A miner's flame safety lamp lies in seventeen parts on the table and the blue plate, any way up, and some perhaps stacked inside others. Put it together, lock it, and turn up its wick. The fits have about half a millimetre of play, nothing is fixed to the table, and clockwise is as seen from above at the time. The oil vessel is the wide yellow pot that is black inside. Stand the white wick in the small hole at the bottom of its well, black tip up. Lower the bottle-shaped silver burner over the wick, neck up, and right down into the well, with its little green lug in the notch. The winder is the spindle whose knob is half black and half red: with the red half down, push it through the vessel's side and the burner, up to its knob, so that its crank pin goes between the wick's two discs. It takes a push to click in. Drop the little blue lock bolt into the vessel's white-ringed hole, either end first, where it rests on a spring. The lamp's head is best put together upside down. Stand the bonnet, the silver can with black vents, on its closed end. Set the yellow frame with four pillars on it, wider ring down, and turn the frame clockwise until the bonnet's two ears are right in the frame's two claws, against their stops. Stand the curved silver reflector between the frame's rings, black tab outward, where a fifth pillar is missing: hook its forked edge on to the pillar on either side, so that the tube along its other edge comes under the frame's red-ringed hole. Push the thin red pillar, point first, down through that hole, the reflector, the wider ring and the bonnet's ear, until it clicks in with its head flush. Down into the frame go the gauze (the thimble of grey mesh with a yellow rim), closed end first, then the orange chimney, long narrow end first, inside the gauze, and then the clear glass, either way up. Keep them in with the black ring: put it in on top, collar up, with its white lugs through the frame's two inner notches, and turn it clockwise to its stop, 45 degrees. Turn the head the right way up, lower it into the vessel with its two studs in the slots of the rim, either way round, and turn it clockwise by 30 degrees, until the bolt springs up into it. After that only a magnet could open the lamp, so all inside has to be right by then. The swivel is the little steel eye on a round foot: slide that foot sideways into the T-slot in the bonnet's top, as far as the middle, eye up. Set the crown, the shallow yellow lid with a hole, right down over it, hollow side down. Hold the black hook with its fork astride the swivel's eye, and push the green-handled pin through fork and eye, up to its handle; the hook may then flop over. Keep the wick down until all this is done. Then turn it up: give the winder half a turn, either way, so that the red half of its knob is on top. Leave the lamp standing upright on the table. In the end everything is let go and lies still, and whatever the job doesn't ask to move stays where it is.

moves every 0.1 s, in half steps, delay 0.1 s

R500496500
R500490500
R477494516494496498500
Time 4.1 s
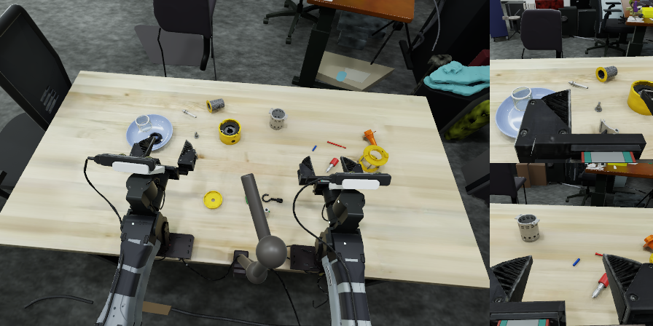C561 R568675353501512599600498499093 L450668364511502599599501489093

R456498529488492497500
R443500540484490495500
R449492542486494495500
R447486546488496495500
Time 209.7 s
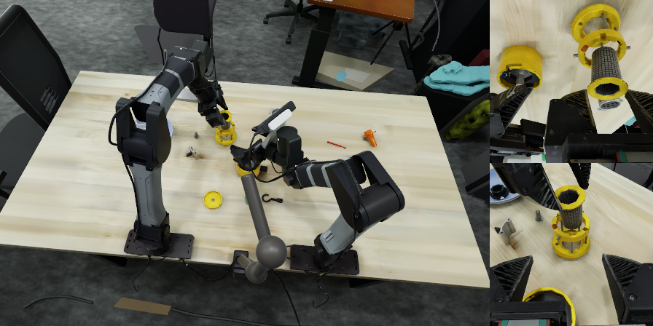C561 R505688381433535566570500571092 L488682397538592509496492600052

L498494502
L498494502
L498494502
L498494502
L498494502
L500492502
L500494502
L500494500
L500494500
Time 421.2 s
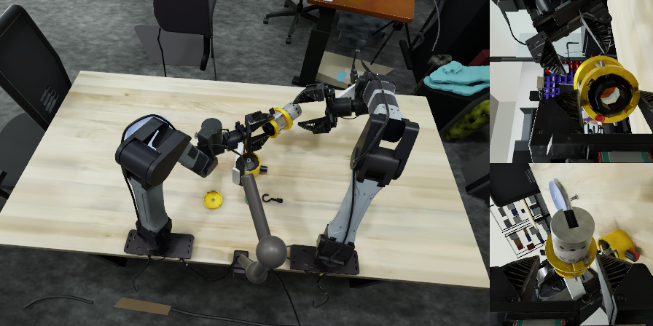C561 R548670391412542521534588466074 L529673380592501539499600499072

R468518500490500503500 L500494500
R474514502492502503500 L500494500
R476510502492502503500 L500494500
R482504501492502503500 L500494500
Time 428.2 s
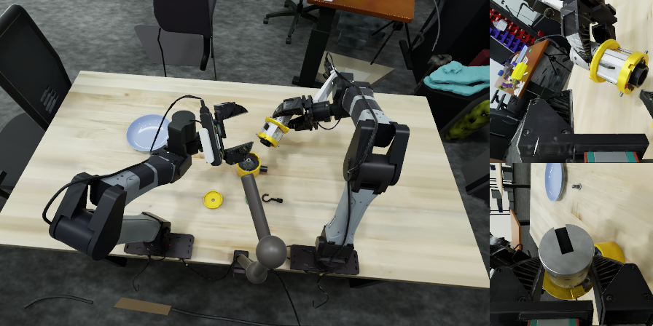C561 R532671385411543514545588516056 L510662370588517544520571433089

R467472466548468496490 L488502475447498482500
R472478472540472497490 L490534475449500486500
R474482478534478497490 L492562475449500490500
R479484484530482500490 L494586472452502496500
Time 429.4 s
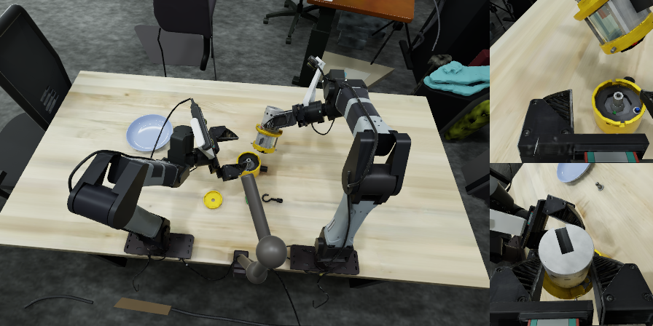C561 R523664376411544507536562570056 L505688367588530537533518407089

R474492478534478499490 L509596463466502497500
R474494476536476499490 L505578460468502498500
R472496476542474497490 L505554460476504500500
R468496472548470496490 L503550460478504504500
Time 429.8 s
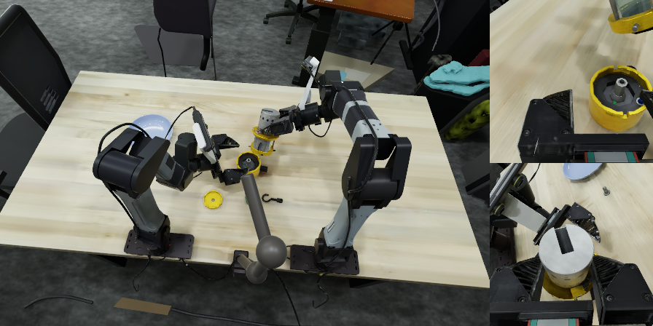C561 R520663373411545505529548583056 L506698367589529535535507407089

R468494470550468494490 L501550460480504505500
R468494468550468496490 L499548460482504507500
R470496470552468496490 L499548460484506507500
R470498470550470494490 L499546460485506509500
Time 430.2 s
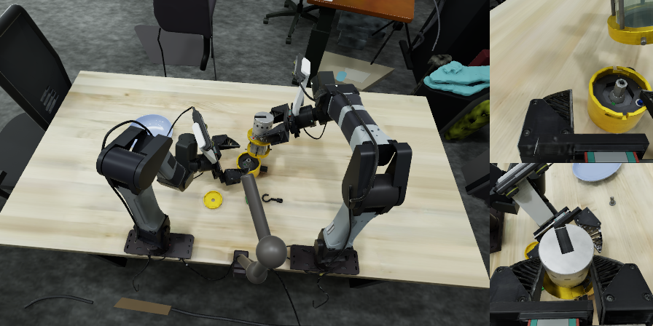C561 R516663368412547503516525595056 L506698367589528535535505406089

R470498472550470494490 L499546460485504509500
R470500472548470496490 L499546462487504509500
R470502472544470497490 L499546460485504509500
R477504482532478498490 L499546460485504509500
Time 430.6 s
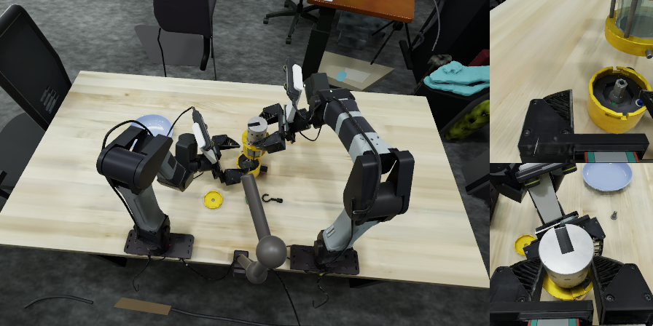C561 R511662364413549501502501600056 L507698367589528535535505406089

R485512491520486499490 L499546460485504509500
R492518499512492499490 L497546462487504509500
R494522498506496500490 L497544464487504509500
R492522499 L495544464487504509500
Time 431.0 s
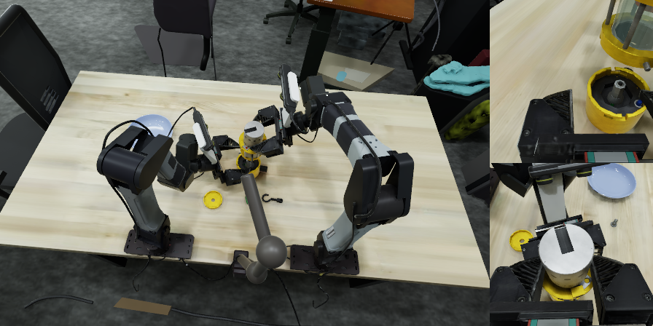C561 R510664362413549500495491599056 L507698367590528534535504406089

R492520497 L495544464489504509500
R492516497 L495542466489504509500
R492514497504496502490 L495544464487504509500
R492508499 L495544464489504509500
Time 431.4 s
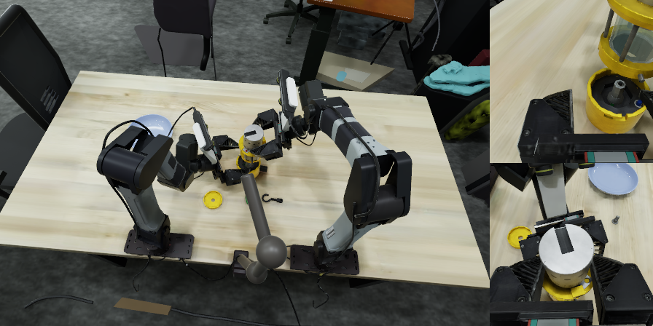C561 R509667362413550501495490599056 L507698367590528534535504406089

R492504499 L495542466489504509500
R492500499 L495544464487504509500
R492500499 L495544464489504509500
R492500499 L495542466489504509500
R492500499 L495544464487504509500
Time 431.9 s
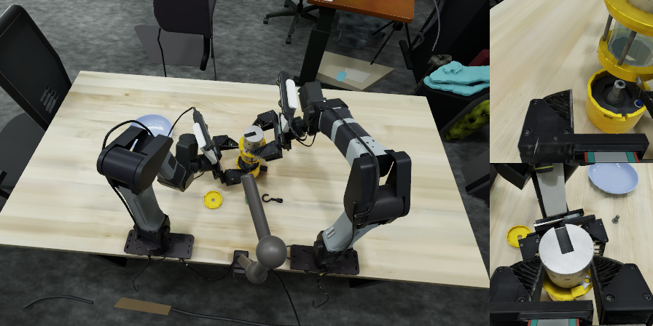C561 R509668362413550501495489599056 L507698367590528534535504406089

R494498498 L495544464489504509500
R496500498 L495542466489504509500
L495544466487504509500
L495544466489504509500
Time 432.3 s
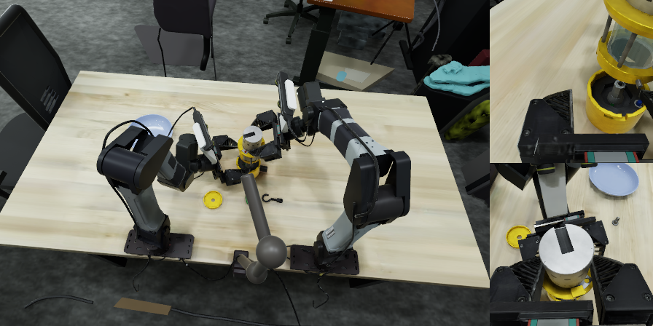C561 R509668362413550500494488599056 L507698367590528534535504406089

L495542466489504509500
L495544464489504509500
L500534476492504507500
L503524488494504506500
L511540487494504506500
L517552487494504506500
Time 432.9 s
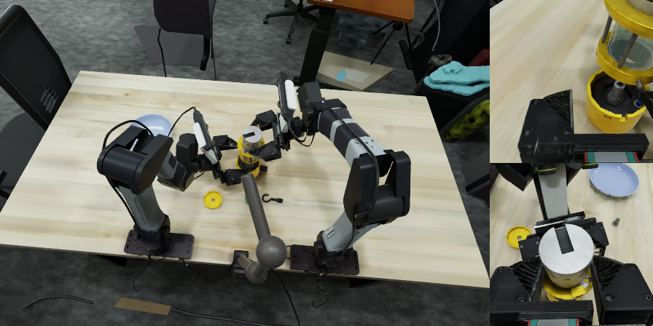C561 R508668362413549500494488599056 L507698367590528533534504406089

L513558485492502507500
L505568484487498511500
L499576480485494513500
L497580480485494515500
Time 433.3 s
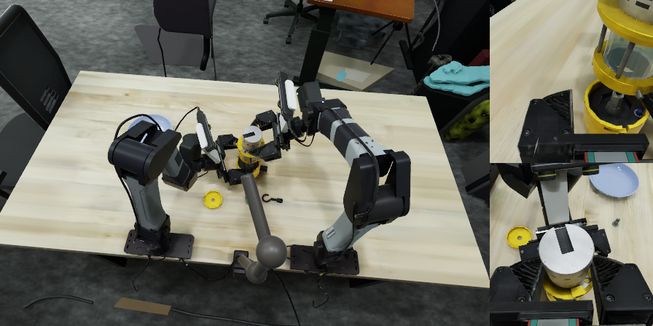C561 R508668362413549500494488599056 L511698367593523530530505405089

L493582480483492519500
L489588481484492521500
L488592479484492521500
L488594479484490523500
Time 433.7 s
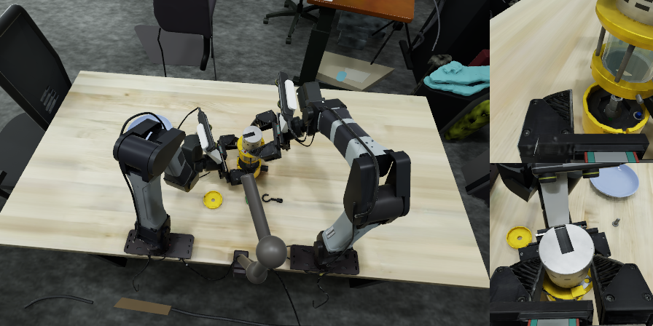C561 R508668362413549500494488599056 L513697367593521529529505404089

L488598479484490523500
L486598479484490525500
L481598481484488525500
L475594486486486527500
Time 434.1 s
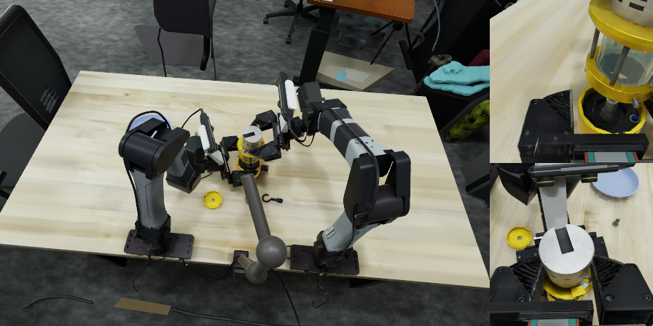C561 R508668362413549500494488599056 L515698366594519527527504404089

L475594486486486527500
L475594486486486527500
L475594486486486527500
L475594486486486527500
L475594486486486527500
L475594486486486527500
L475594488486486527493
L475594488486486527493
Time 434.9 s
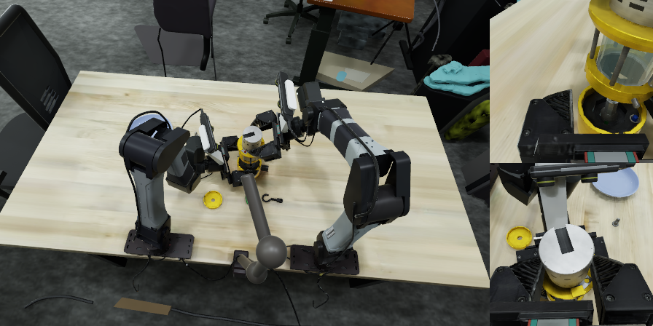C561 R508668362413549500494488599056 L515698365594519527527503404088

L475594488486486527486
L471594492486484527486
L470594496486482527486
L468594500486480527486
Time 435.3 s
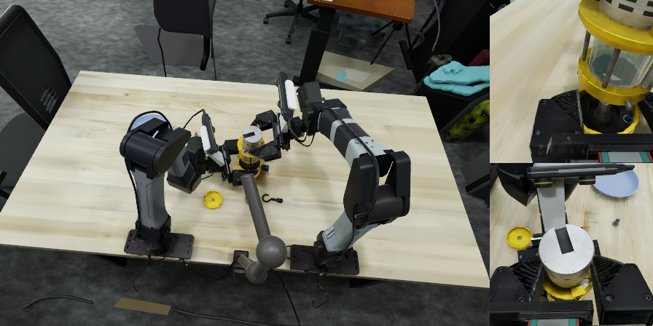C561 R508668362413549500494488599056 L516698363595519523523504403071

L466594505484478527486
L464596507482476527486
L463596509480474528486
L457604509474470530486
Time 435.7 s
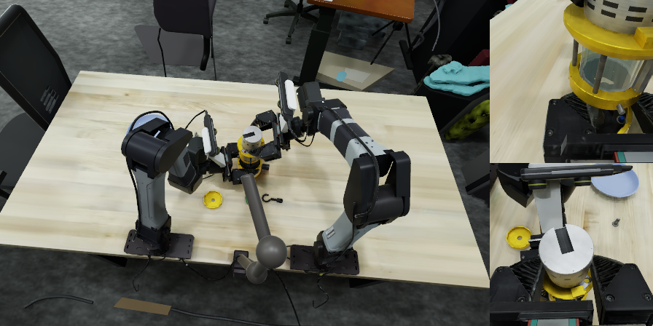C561 R508668362413549500494488599056 L517697362596518520519507402051

L457600511476470530486
L457600511474470528486
L459600509478472528486
L452608508476470532486
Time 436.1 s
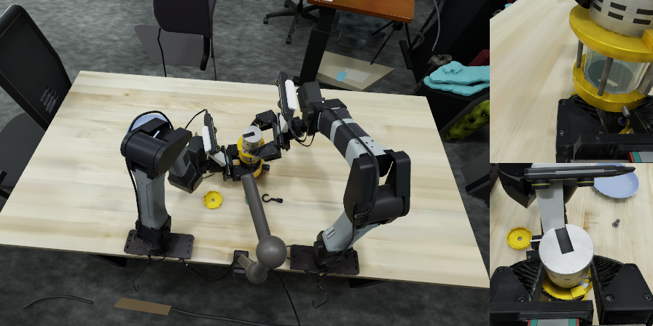C561 R508668361413549500493488599056 L517697363596518521520505402033

L456602505480472532486
L460600501482476529486
L456604495478476532488
R502504502 L457596493482478529490
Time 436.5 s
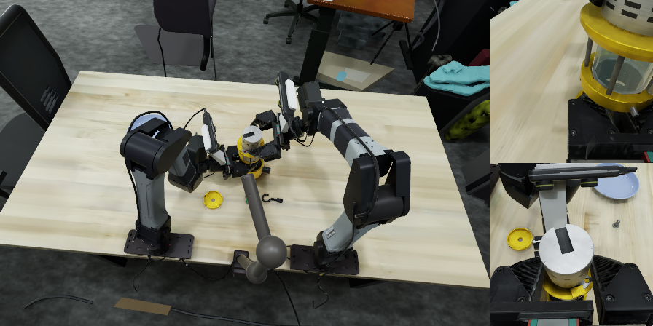C561 R508667361412548500493488599056 L517697364595518524523505403016

R502504502 L461592493482480527491
R502504502 L461594493482480527495
R502504502 L461594493482480527495
R502504502 L461594493482480527495
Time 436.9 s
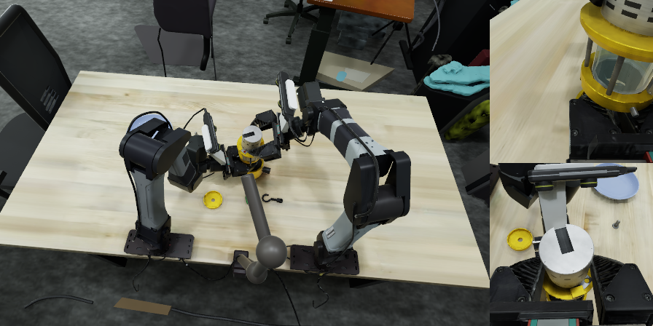C561 R508667361412548500493488599056 L517697364595519524523505403014

R502504502 L461594493482480527490
R502504502 L461592493482480527490
R502504502 L461592493482480527490
R502498500 L465578493486482525490
